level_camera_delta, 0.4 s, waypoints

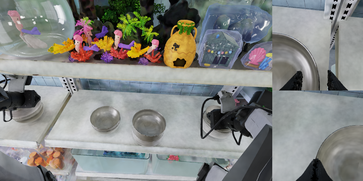R 310 453 341, -14 70 70, 99 5 15, 2. L -425 433 405, -3 68 73, 100 -1 5, 34. Camera 555, 1 68 73, 100 -2 0

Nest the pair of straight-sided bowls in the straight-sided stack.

R509478505504499496498 L499502501500499501501
